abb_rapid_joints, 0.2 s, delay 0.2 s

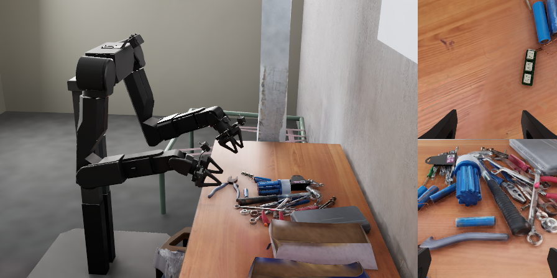R joints 5 6 0 -106 -6 0 33, 442 -221 85, 93 3 -37, 3 -100 0, 100. L joints 19 3 -17 94 0 -4 -74, 495 59 91, 60 -17 -78, -35 -93 -6, 55. Camera 583 -1760 794, -11 93 -34, 99 11 0
T_ROB_R: MoveAbsJ [4.6,5.7,-0.2,-106.1,-5.8,-0.5,33.0], vmax, fine, tool0;
T_ROB_R: g_MoveTo 99.5;
T_ROB_L: MoveAbsJ [18.7,3.1,-17.3,93.9,0.4,-4.0,-73.8], vmax, fine, tool0;
T_ROB_L: g_MoveTo 55.4;

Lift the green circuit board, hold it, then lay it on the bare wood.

T_ROB_L: MoveAbsJ [26.1,4.3,-22.3,83.4,5.6,-4.3,-80.7], vmax, fine, tool0;
T_ROB_L: g_MoveTo 56.2;
